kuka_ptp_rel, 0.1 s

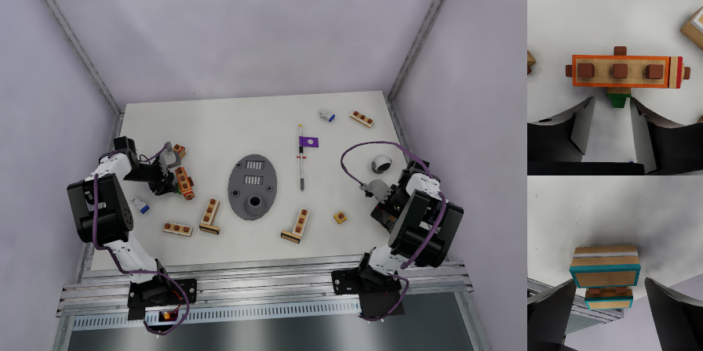R joints -31 84 44 -48 0 -77, 173 -449 23, 3 -2 -100, 72 -69 3, 91. L joints 13 103 67 -45 44 79, 352 296 50, 27 -65 -71, -93 -37 -1, 46. Camera -179 4 974, 50 -2 -86, -6 -100 -1

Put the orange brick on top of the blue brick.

R: PTP_REL {A1 0.04, A2 0.05, A3 0.06, A4 -0.12, A5 -0.03, A6 0.10}
R: GRIP(91.4)
L: PTP_REL {A1 -0.33, A2 0.06, A3 -0.26, A4 0.57, A5 -0.07, A6 -0.35}
L: GRIP(46.2)
